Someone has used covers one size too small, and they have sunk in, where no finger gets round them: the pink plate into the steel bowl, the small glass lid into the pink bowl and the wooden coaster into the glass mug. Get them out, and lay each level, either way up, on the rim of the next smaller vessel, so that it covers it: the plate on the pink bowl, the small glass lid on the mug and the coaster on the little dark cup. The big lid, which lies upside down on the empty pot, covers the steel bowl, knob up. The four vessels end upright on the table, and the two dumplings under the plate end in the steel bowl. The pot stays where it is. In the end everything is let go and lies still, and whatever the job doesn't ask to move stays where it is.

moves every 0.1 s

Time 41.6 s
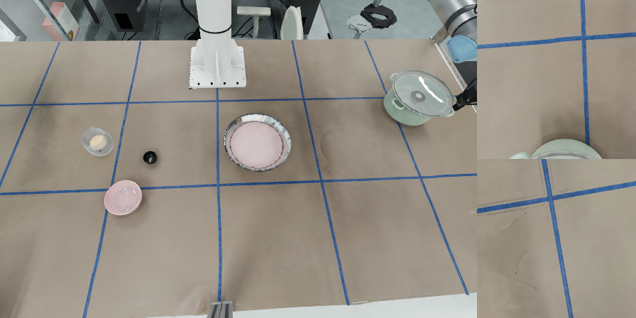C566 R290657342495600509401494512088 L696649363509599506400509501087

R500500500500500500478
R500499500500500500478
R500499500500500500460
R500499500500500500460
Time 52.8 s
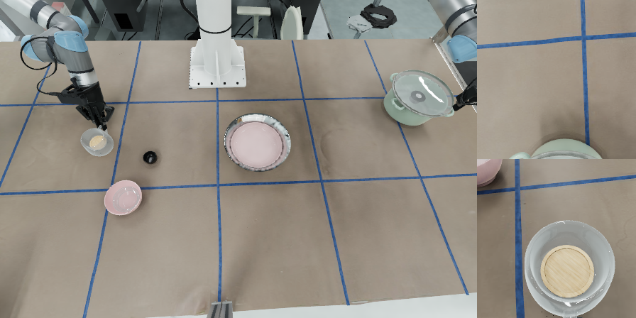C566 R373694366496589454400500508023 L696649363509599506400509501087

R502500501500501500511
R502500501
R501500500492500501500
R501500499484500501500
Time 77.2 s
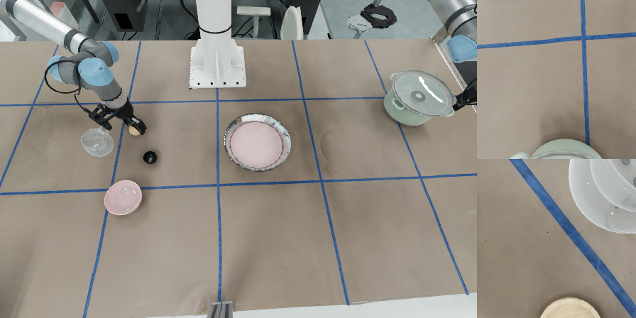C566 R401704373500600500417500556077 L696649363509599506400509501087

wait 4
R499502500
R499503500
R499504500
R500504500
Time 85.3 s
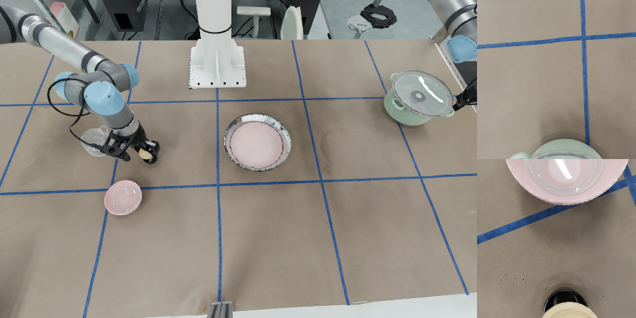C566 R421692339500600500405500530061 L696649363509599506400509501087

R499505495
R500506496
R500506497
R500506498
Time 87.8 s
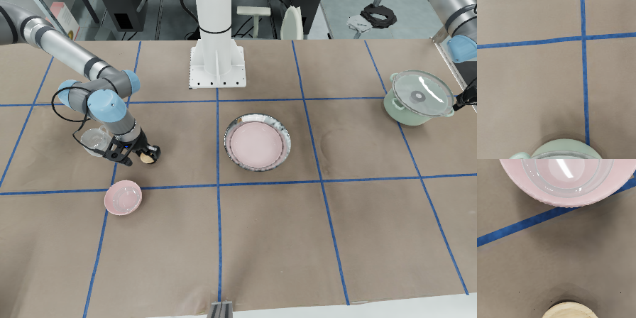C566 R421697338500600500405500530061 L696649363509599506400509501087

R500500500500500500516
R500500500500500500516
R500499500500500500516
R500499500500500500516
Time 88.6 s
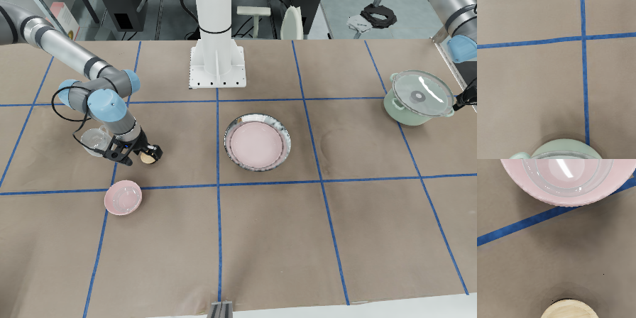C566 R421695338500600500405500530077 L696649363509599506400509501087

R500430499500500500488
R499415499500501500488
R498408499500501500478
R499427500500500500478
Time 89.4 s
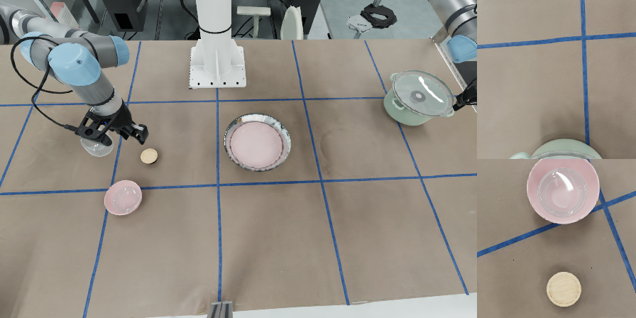C566 R421663338500600500405500530055 L696649363509599506400509501087

R500488499
R500494499
R500497499
hold
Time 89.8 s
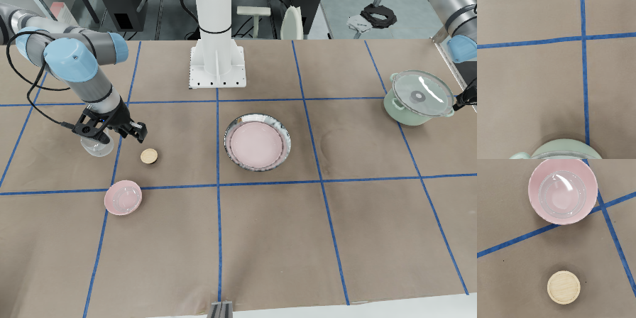C566 R421661338500600500405500530055 L696649363509599506400509501087

hold
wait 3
R499502499499500501500
R495507497497501502500
R490514493494502504500
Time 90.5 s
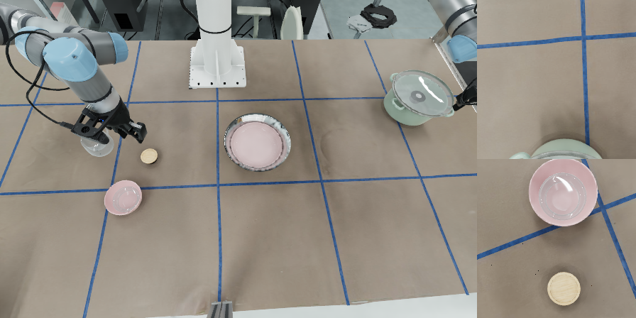C566 R421661337499600499405500531055 L696649363509599506400509501087

R485522489490503507500
R478530484487504509500
R473536479482504512500
R469539475478505513500
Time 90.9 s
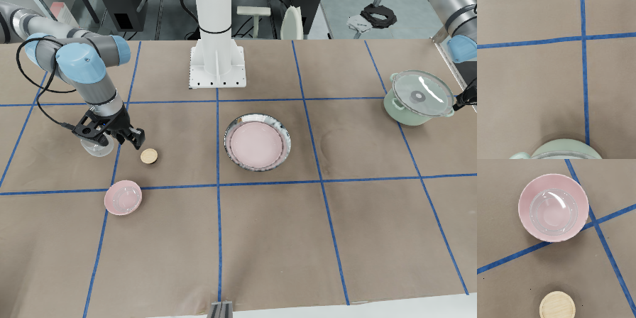C566 R417667333493599489406497533055 L696649363509599506400509501087

R466539472474506513500
R465537470471506513500
R466533469468506512500
R468528470466505511500
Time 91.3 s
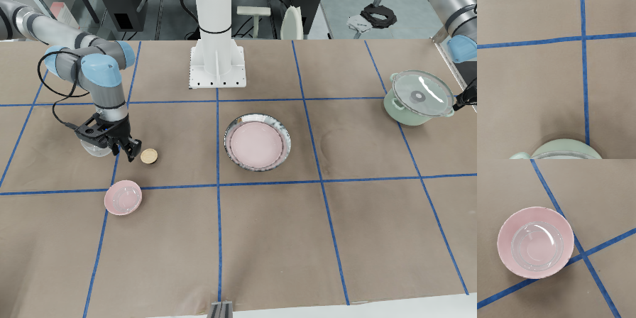C566 R409676326481592467408495539055 L696649363509599506400509501087

R470521472464505509500
R474515475463504507500
R477508479463503505500
R481501484464502503500
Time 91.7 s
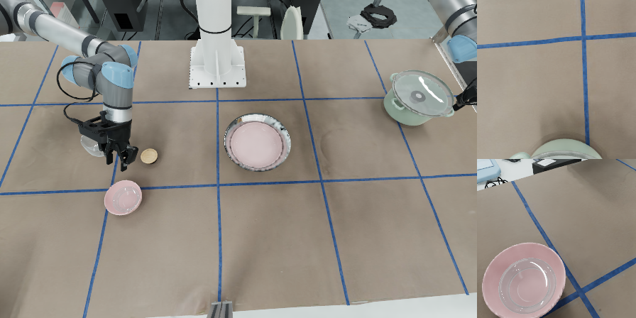C566 R402680319474577442410502543055 L696649363509599506400509501087

R484496489466501501500
R488492493468500500500
R490490497471500499500
R493489500475499498500
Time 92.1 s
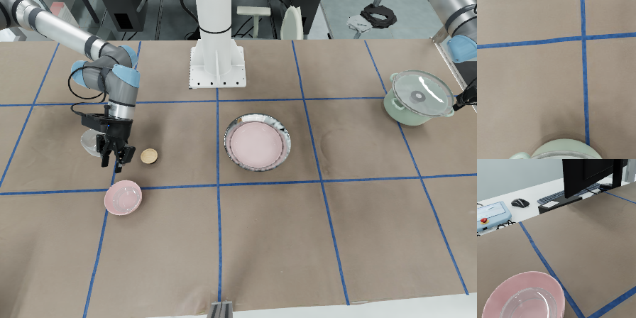C566 R399678317473558423410513541055 L696649363509599506400509501087

R495490502480499498500
R496492503485499498500
R497495502490499499500
R498498502494499500500
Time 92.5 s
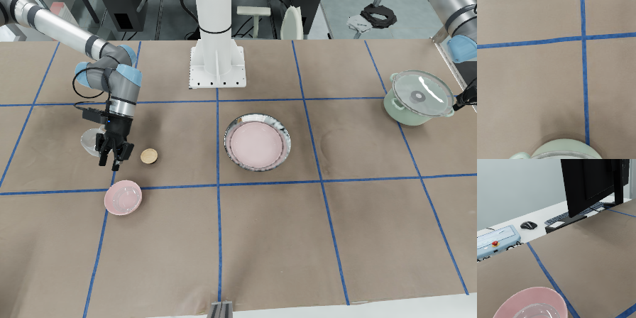C566 R398676317475547416410520538055 L696649363509599506400509501087

R499500502
R499501502
R499502501
R499502501
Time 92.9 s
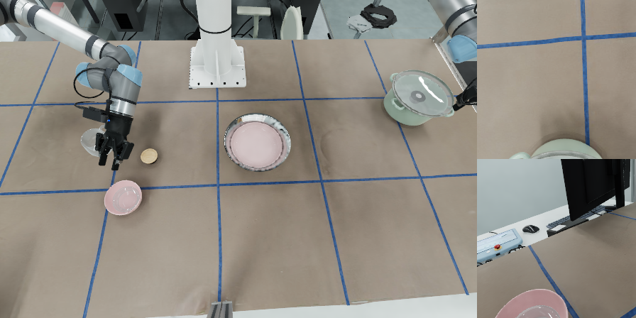C566 R398675317475545414410521537055 L696649363509599506400509501087

R499502501
hold
hold
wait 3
R499502494501501500494
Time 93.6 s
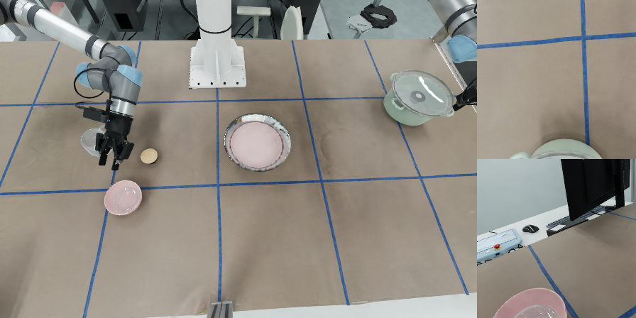C566 R398676317475545414410521537055 L696649363509599506400509501087

R497504489501501500494
R496505486500500500494
R495506482500500500487
R495507481500500499492
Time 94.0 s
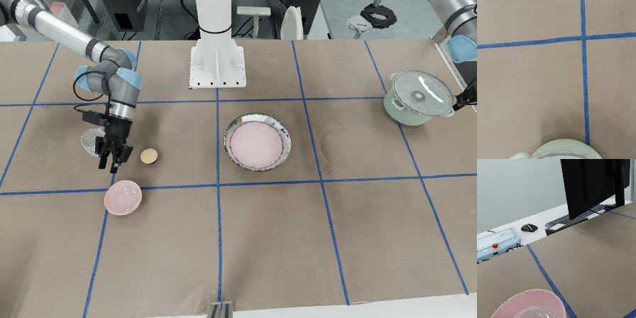C566 R397677315475546415410520538049 L696649363509599506400509501087

R495506482500500499493
R495507481500500500487
R495507480500500500492
R495506481500500500494
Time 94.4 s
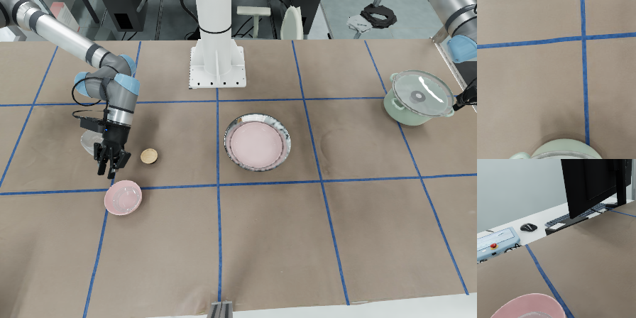C566 R396679311475546415410520538040 L696649363509599506400509501087

R495507480500500500487
R495507480500500500492
R495507482499500500493
R496508482499500500490
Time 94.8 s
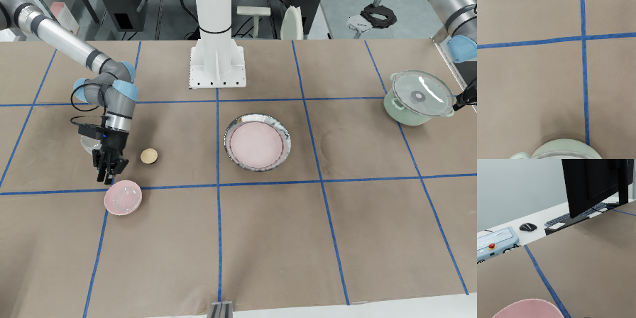C566 R394681306475546415410520538030 L696649363509599506400509501087

R496509483499500500495
R497507487
R498508488
R499508489
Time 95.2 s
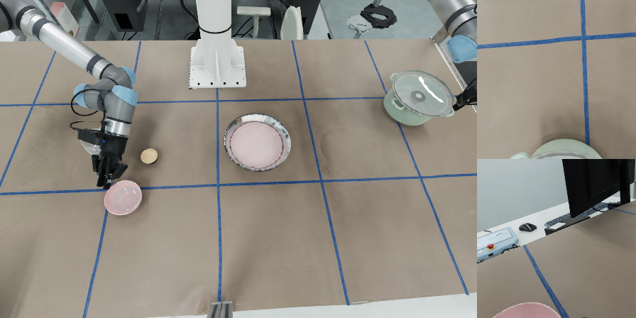C566 R394684303475546415410520538026 L696649363509599506400509501087

R500510490
R500511491
R500509493
R501508494
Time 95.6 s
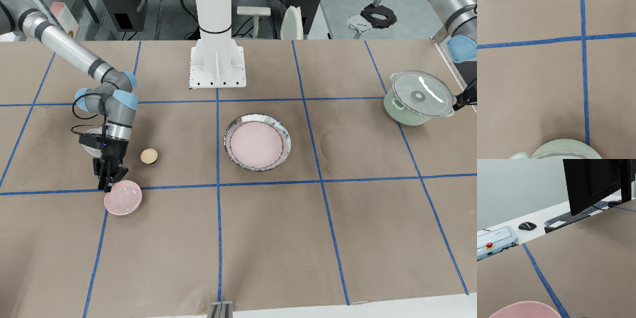C566 R393686301475546415410520538026 L696649363509599506400509501087

R501508494
R501507494
R501506495
R501505495
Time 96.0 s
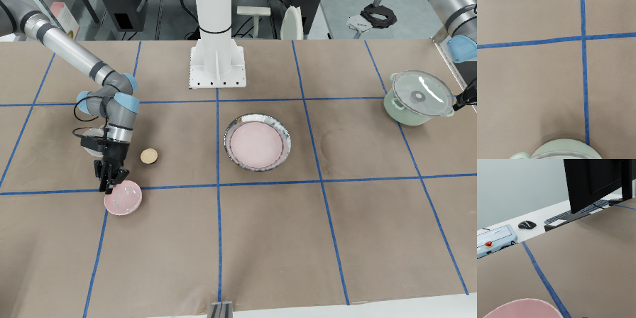C566 R394689300475546415410520538026 L696649363509599506400509501087

R500503496500500500474
R500501497500500500474
R500500498500500500474
R500499498
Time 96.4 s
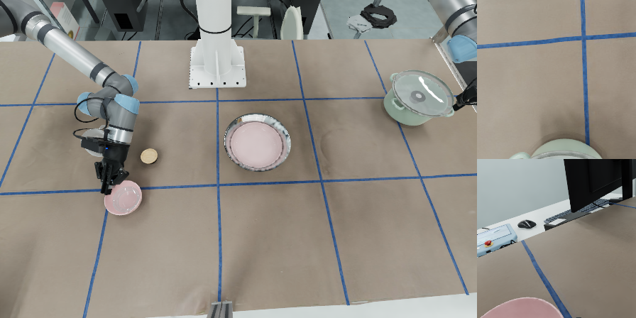C566 R393689300475546415410520538009 L696649363509599506400509501087

R501498499500500499486
R501498499
R501498499
hold
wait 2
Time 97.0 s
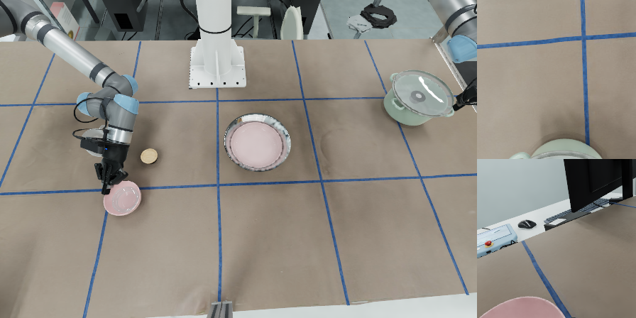C566 R393689299475546415410521538004 L696649363509599506400509501087

hold
hold
R500490500
R500481500
R499482500
